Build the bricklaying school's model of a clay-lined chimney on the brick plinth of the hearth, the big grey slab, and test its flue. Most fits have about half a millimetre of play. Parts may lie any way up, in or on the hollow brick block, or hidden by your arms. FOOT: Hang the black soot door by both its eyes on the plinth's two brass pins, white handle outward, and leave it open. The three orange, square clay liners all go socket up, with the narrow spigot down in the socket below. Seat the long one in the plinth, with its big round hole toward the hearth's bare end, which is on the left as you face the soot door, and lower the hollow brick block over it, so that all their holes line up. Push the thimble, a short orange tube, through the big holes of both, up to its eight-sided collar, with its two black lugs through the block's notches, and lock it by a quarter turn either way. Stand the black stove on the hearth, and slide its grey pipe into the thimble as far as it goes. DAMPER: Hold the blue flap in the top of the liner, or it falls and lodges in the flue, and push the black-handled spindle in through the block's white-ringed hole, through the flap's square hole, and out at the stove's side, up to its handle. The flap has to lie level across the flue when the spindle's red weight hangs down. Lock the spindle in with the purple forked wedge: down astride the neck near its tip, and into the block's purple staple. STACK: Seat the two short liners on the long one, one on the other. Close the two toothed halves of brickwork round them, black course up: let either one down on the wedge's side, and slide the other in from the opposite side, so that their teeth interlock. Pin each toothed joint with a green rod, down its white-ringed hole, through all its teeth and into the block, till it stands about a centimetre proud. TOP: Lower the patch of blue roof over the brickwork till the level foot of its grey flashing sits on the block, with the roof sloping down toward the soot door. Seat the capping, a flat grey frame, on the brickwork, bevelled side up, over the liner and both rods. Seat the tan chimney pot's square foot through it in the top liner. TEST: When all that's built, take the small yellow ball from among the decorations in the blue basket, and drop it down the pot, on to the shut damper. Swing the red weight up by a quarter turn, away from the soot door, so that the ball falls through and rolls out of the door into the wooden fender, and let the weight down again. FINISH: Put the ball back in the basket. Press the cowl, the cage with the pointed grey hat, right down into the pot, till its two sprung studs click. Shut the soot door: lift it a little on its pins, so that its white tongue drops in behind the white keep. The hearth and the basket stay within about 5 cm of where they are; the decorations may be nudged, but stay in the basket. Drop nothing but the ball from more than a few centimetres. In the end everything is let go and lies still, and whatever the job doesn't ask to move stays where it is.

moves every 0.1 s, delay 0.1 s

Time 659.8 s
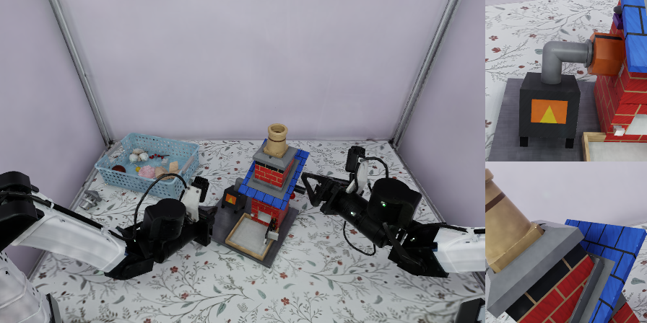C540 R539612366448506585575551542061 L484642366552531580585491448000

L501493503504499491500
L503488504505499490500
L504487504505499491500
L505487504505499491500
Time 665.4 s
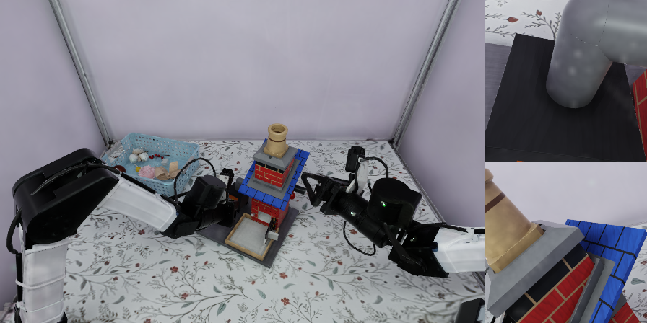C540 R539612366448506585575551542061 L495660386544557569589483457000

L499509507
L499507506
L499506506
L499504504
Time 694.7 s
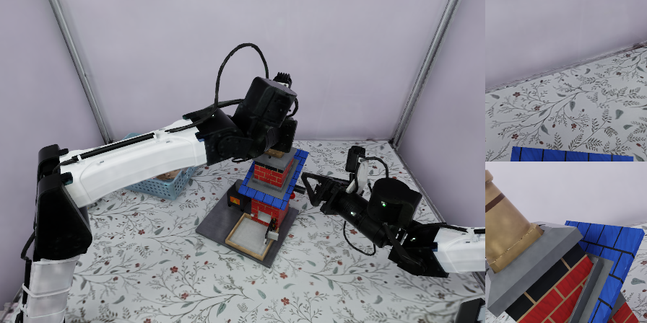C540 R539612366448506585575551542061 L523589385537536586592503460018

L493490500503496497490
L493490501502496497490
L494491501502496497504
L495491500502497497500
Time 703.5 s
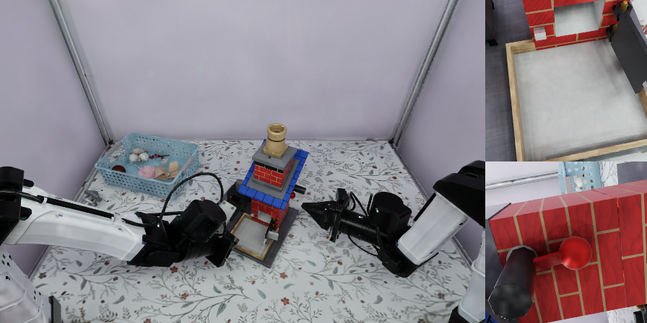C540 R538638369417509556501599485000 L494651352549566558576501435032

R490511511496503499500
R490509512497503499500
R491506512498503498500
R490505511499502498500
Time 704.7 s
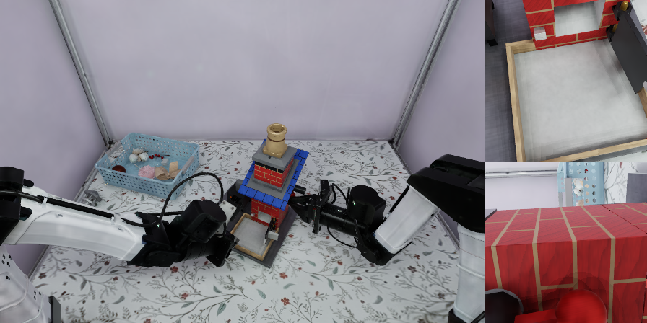C540 R529641375416509554510600498000 L494651352549566558576501435032

R507504509527496484500
R507501509529496484500
R506498509530496485500
R506498508530495485500
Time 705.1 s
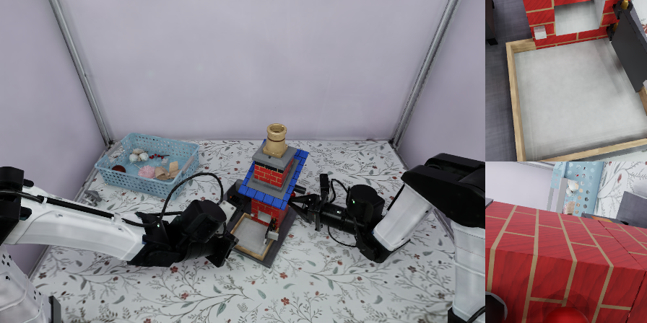C540 R530643377415510552523595519000 L494651352549566558576501435032

R507498509530496485500
R507497509530496485500
R507496509530496485500
R506496509530496485500
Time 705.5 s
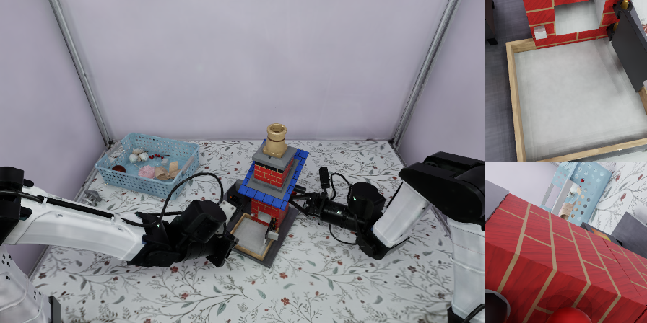C540 R531644379414509551534584542000 L494651352549566558576501435032

R507496510530496485500
R507497509530496485500
R507497509529496485500
R507497508529496486500
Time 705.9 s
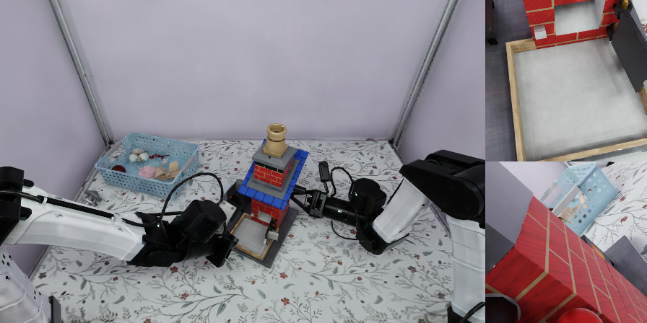C540 R532643381413507549541566563000 L494651352549566558576501435032

R507497508528497486500
R507498508528497486500
R507497508528497486500
R507496509528497486500
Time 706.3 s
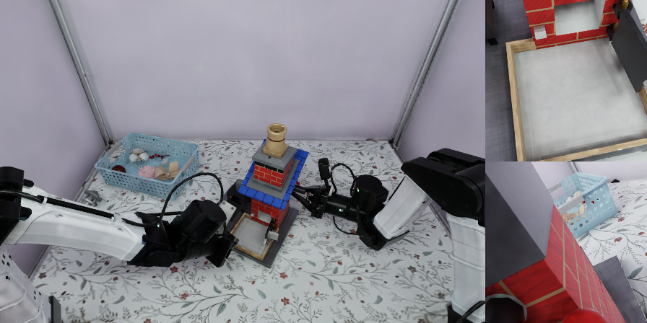C540 R533641383412505547544543579000 L494651352549566558576501435032

R507496508527498486500
R506497507526498486500
R506497506524498487500
R507495507522499489500
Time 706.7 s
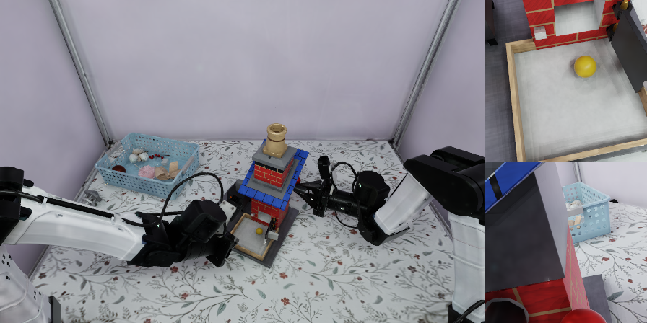C540 R534640385411503545545517588000 L494651352549566558576501435032

R506494507516500492500
R506494507511500494500
R505496505507501496500
R505496504504501497500
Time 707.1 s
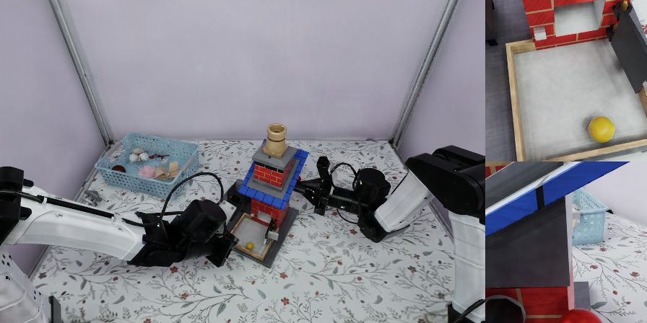C540 R535639386410503544544501590000 L494651352549566558576501435032

R505496503503501498500
R505496503
R505496503
R505496503
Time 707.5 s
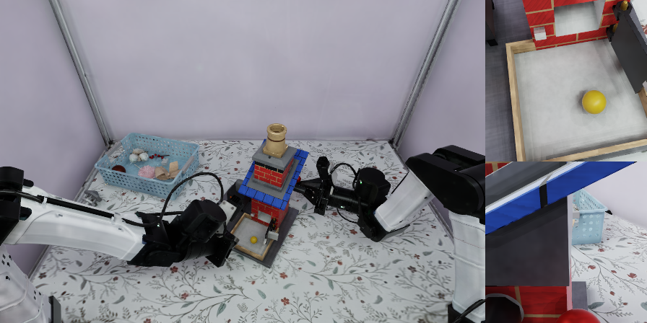C540 R535639386410503544544499590000 L494651352549566558576501435032

R504496503
R502495502
R500494501
R500494500
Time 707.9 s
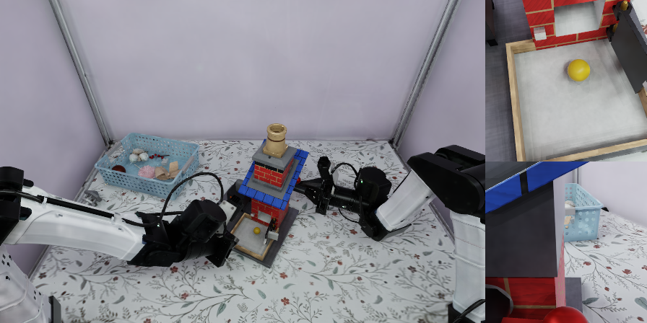C540 R536640387411504545545498589000 L494651352549566558576501435032

R499495500
R499497500
hold
hold
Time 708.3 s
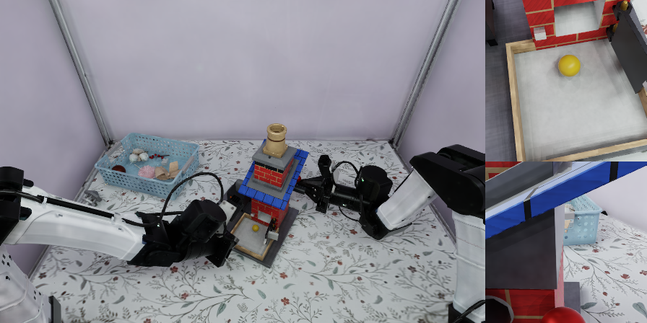C540 R536638387411503545545497589000 L494651352549566558576501435032

hold
hold
hold
hold
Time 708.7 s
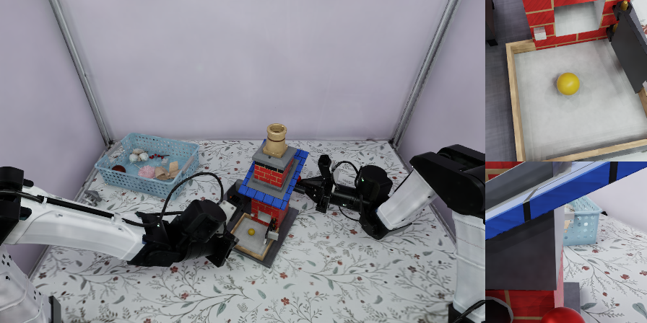C540 R536638387411503545545497589000 L494651352549566558576501435032

hold
hold
hold
hold
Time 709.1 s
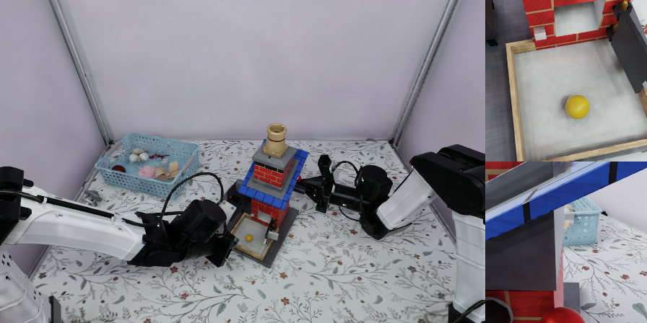C540 R536638387411503545545497589000 L494651352549566558576501435032

hold
hold
hold
hold
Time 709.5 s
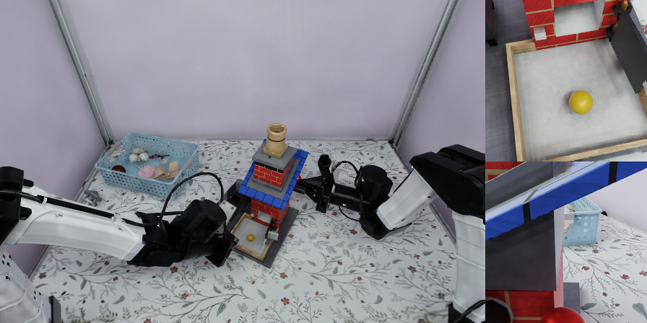C540 R536638387411503545545497589000 L494651352549566558576501435032

hold
hold
hold
hold
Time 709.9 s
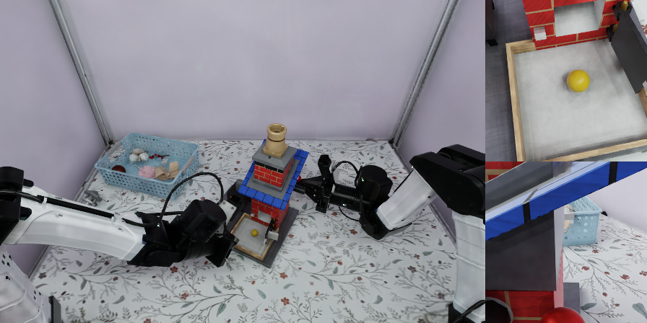C540 R536638387411503545545497589000 L494651352549566558576501435032

hold
hold
hold
hold
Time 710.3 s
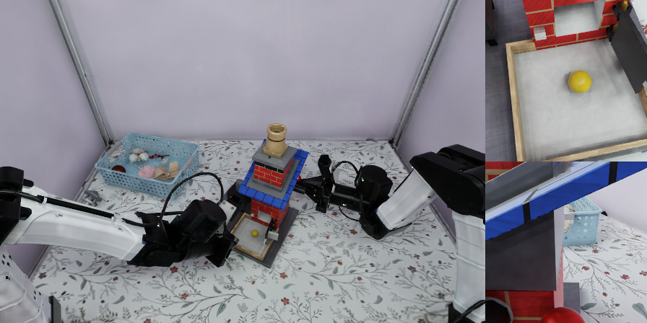C540 R536638387411503545545497589000 L494651352549566558576501435032

hold
hold
hold
hold
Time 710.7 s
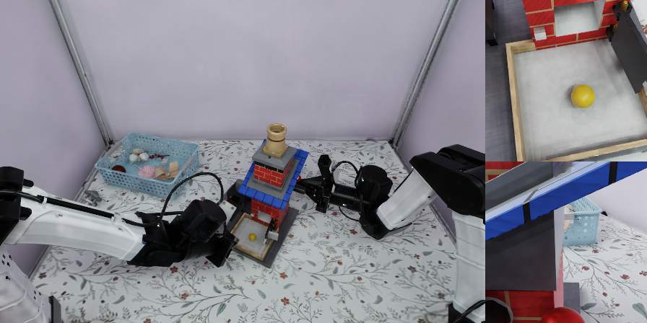C540 R536638387411503545545497589000 L494651352549566558576501435032

hold
hold
hold
hold
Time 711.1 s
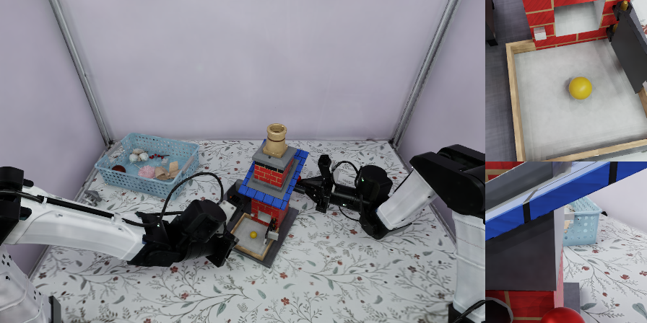C540 R536638387411503545545497589000 L494651352549566558576501435032

hold
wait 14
R500501500494501504500 L498498498499501500500
R500501500488502507500 L497496497498502501500
R499503499481503510500 L497485496497503499500
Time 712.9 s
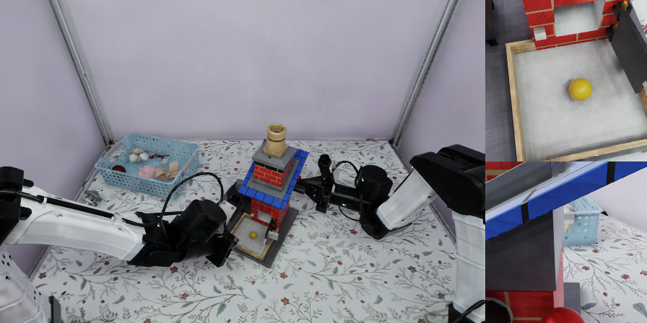C540 R536638387411503545545499589000 L494651352548566558576501435032

R498506497477503512500 L498472497497504497500
R498508497476504512500 L500458498497506492500
R498510495475504512500 L501452498496507490500
R499512495479504510500 L500462497496507492500
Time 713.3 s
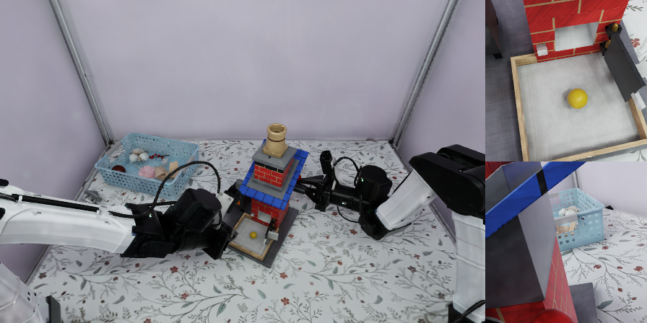C540 R535637387411502545545519587000 L494643352553564556574497433032

R500514494478504509500 L499464497495509491500
R500515494478504509500 L497466497494511490500
R500516493479504508500 L496468497494511490500
R500516493479504508500 L497461501496512487500
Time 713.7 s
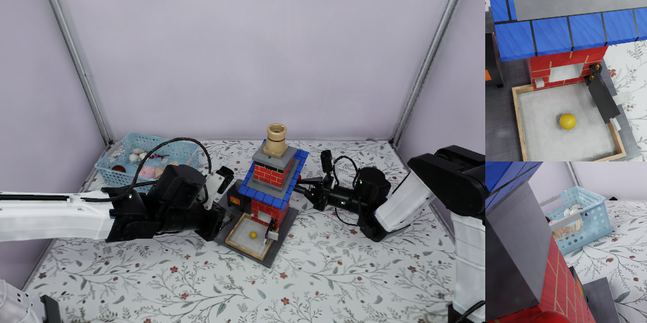C540 R535638386412502547544538581000 L492630354561560552571488431032

R500516492478505509500 L498459503497513485500
R500515493480505508500 L498464504497513486500
R500515492478505509500 L496466511499513485500
R500514493477505510500 L497468515501514483500
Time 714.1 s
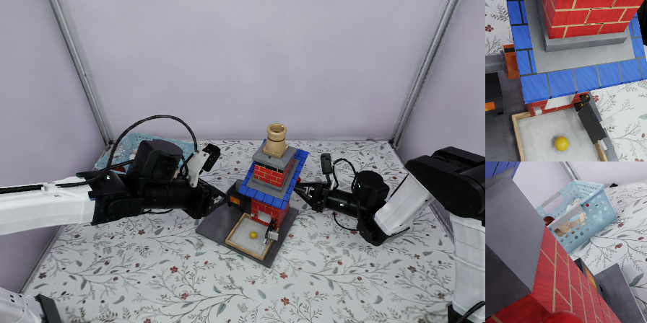C540 R534639385413504548542555572000 L489619359571552547565477427032

R501513493480505509500 L498473513502513485500
R501512493480505509500 L499478520505513484500
R501512493479505510500 L500485524506513485500
R501511493481505509500 L501491524505511487500
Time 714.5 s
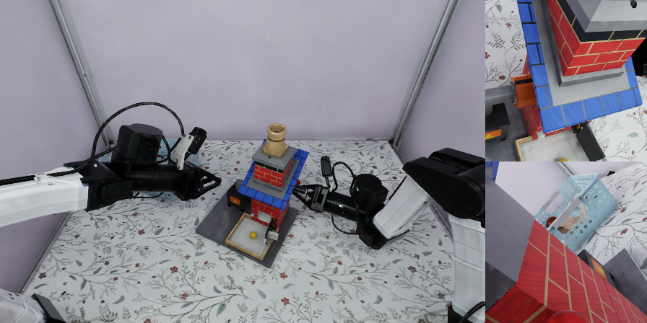C540 R533640384413505550538570560000 L485613366580542543557470424032

R501510493481505509500 L499502526505509489500
R501510492480505509500 L500507524506509490500
R501509493481505509500 L499509523506509491500
R501508492480506510500 L496520523505507493500
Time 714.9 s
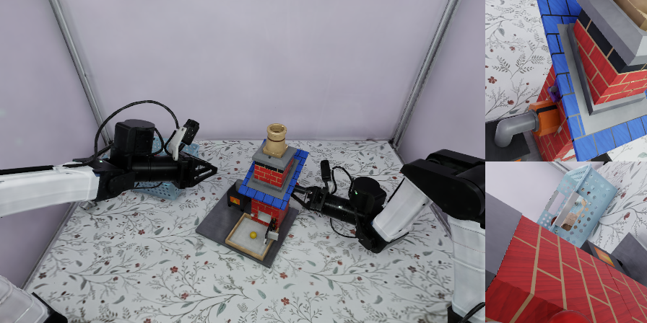C540 R532641382414506551533582546000 L483615377584534542552467421032

R501506492479506511500 L497526521504507494500
R502505493482506509500 L499523513504507494500
R502502493481506510500 L499530512504507495500
R502500493479506511500 L498533510504506495500
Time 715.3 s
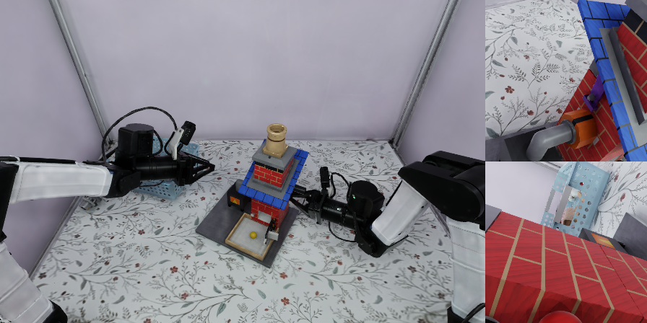C540 R531643381415508552527592529000 L480621386586529542550467420032

R502500493483505509500 L500526506504506496500
R501501493481506510500 L499532504503505497500
R501505492478506510500 L499534503503505497500
R502506492481506508500 L500528500503505497500
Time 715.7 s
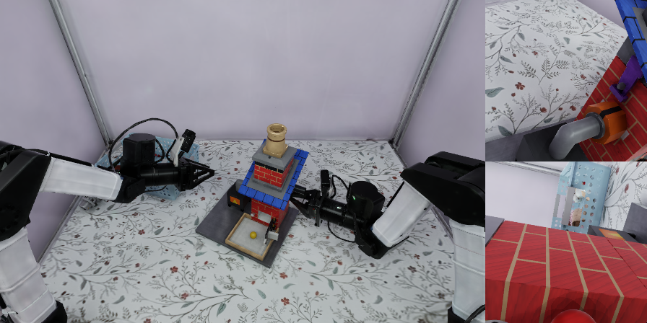C540 R530641380416508554518597514000 L480630391587526541548467419032

R502505492480506509500 L498536498499504499500
R502505492479506510500 L497537495498504499500
R502504490479505509500 L498534493498504500500
R502503488481504508500 L497535492496504500500
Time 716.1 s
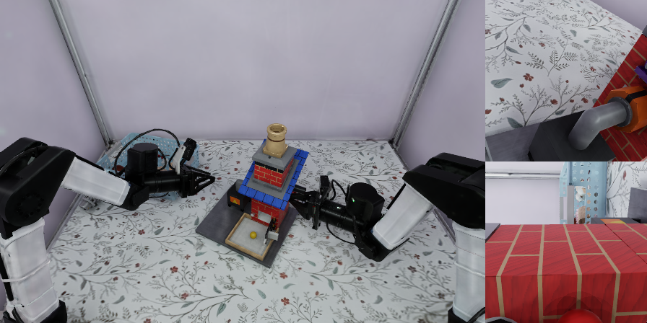C540 R529640378417508555508600498000 L479639393587526541548467419032

R505503488486503506500 L498523490497504500500
R507503488489502504500 L499512490499504499500
R511504489493502502500 L500508490499504499500
R514502489495502501500 L500508490499504499500
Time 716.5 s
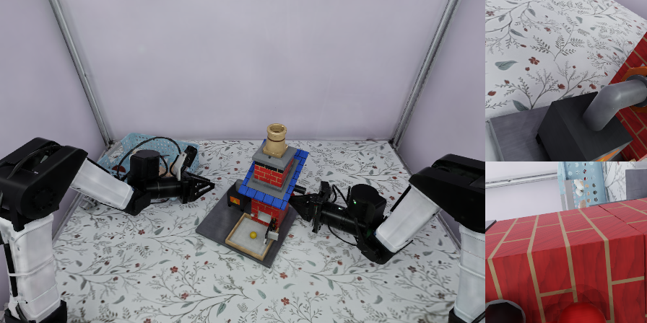C540 R530640376417509555502599486000 L479644393587527540548466419032

R517502487497502500500 L500508490498504500500
R519503485 L499509490498504500500
R521503485499500499500 L499509491498503500500
R521502487 L499507493
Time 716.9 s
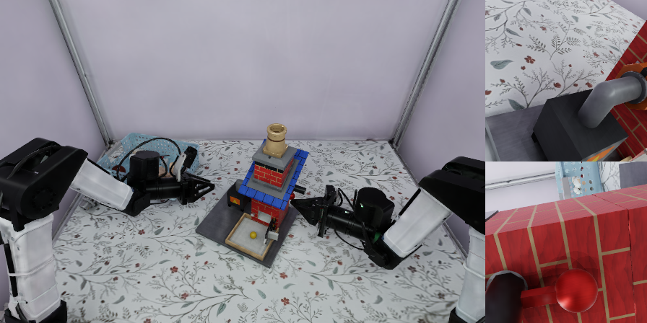C540 R533639372417511555502599484000 L478645392588527539546465419032

R516500489 L500504497
R513499489
R511500489
R512500490
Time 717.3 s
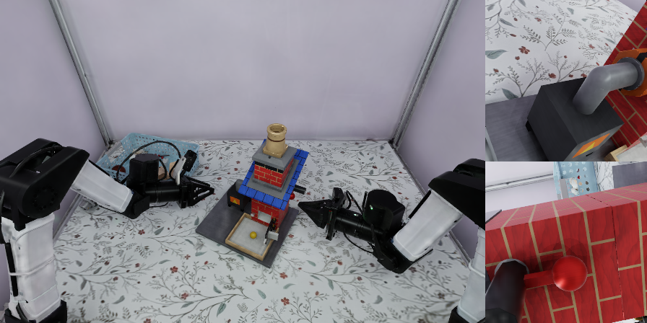C540 R537639370417511555502598483000 L478646390589528537545464418032

R513500491501501499500
R510500492
R510501492
R510504493
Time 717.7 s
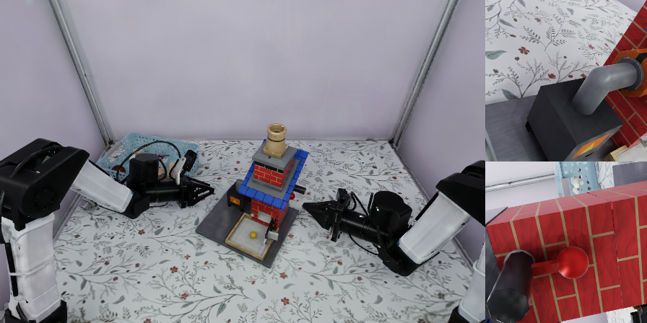C540 R540638369418510556501599483000 L478646390589528537545464418032

R509505494
R507503495
R505501495
R505501495
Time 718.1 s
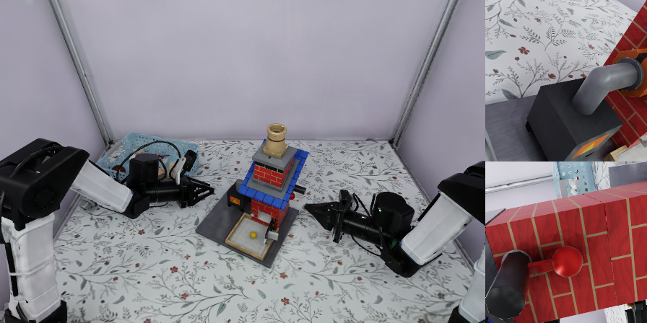C540 R541639368418511556501598482000 L478646390589528537545464418032

R505501495
R505502495
R504502496
R502500498
hold
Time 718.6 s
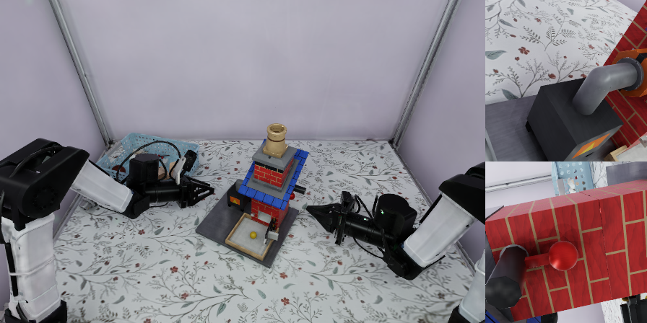C540 R542640367418512556502598483000 L478646390589528537545464418032

hold
hold
hold
hold
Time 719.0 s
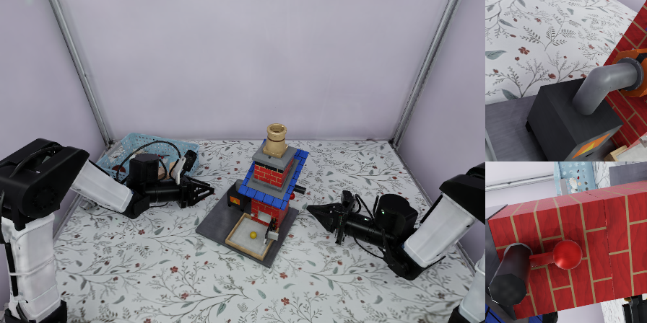C540 R542639367418511556502599484000 L478646390589528537545464418032

L501501498501502501500
L502503496502504502500
L503504492502507503500
L505506489502509504500
L506506485502512504500
L507506483503513504500
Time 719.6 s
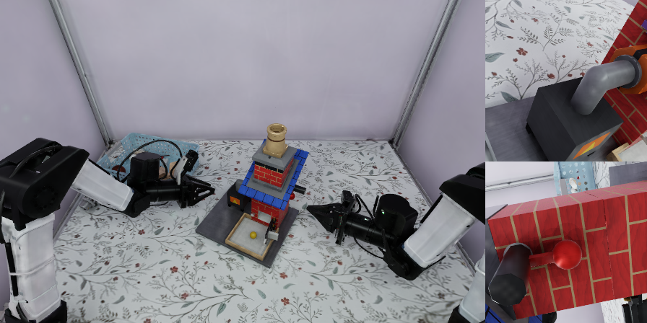C540 R542639367418511556502599484000 L479647390589528535543469415032

L508506482503514504500
L509505481503514505500
L509504480503515505500
L509504480502515504500
